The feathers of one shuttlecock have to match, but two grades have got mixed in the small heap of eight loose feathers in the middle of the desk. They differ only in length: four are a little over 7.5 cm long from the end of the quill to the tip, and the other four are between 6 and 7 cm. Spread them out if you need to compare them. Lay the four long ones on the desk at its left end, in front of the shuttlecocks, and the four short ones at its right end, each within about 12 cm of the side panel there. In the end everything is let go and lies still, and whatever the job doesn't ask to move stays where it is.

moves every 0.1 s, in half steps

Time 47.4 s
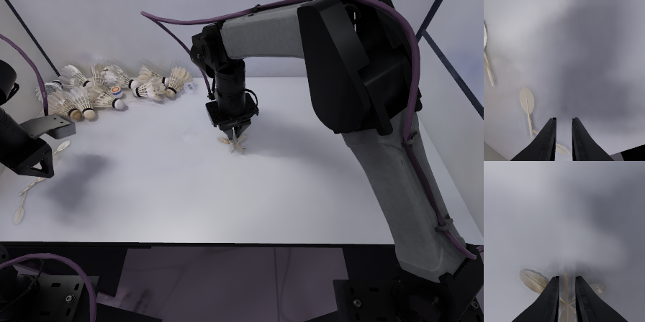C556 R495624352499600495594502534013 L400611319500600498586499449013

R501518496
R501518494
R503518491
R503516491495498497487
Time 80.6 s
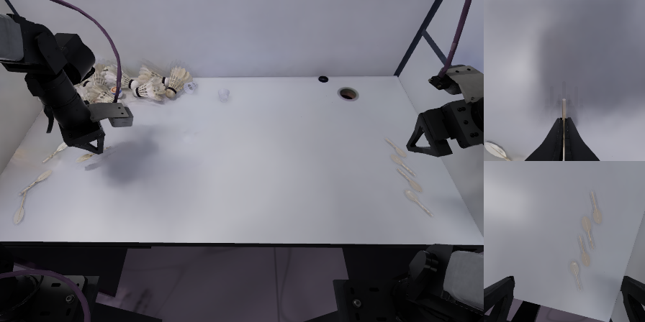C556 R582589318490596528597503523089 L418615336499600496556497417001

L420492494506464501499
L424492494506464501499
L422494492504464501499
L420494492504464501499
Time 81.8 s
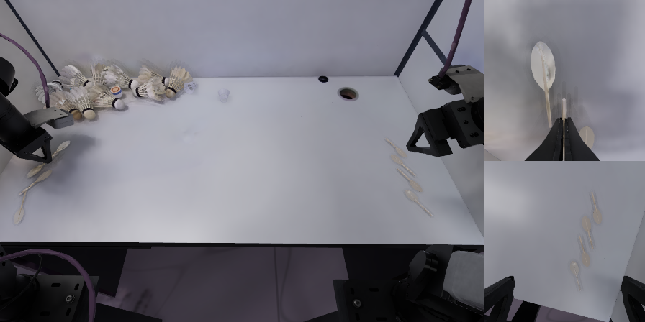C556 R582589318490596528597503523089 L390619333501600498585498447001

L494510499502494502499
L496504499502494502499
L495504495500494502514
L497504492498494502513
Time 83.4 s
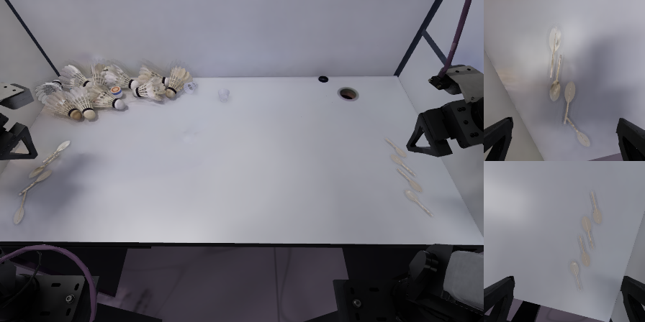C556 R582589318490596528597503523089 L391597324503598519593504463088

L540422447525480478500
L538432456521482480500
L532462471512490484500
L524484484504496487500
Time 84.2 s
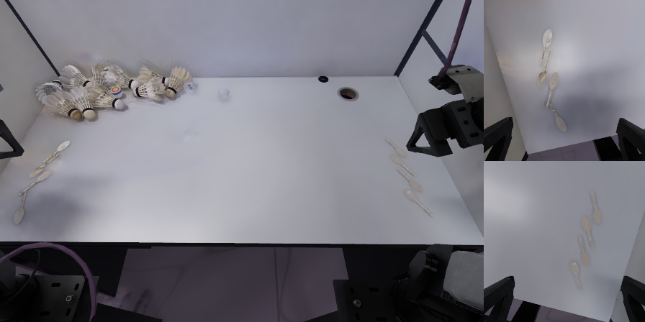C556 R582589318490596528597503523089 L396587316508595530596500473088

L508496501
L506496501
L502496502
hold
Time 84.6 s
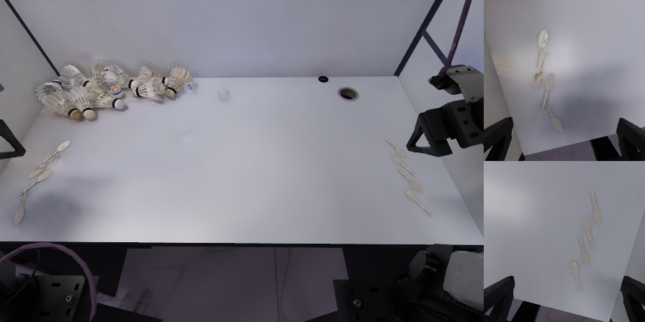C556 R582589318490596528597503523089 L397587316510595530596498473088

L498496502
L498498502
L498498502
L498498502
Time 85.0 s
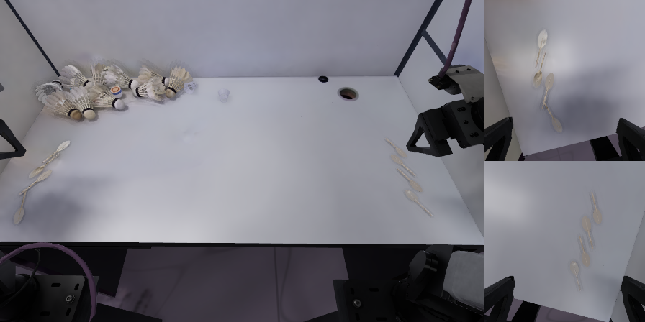C556 R582589318490596528597503523089 L397587316511595530596498473088

L498498502
L498498502
L498498502
L498498502
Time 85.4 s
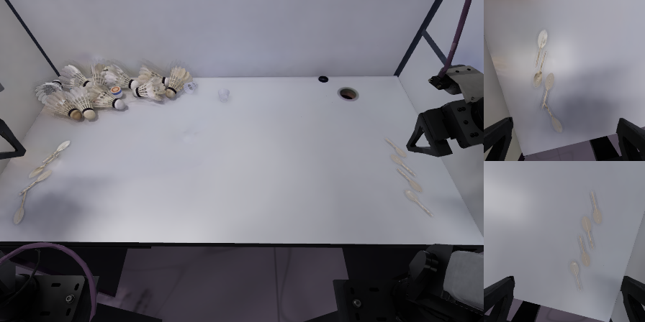C556 R582589318490596528597503523089 L397587316511595530596498473088

L498498502
L498498502
L498498502
L498498502
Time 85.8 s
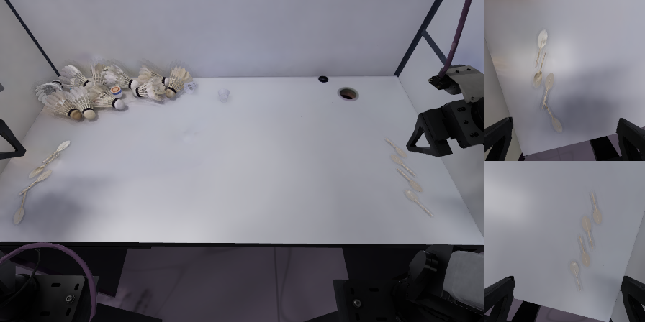C556 R582589318490596528597503523089 L397587316511595530596498473088

L498498502
L498498502
L498498502
hold
L498498502
done
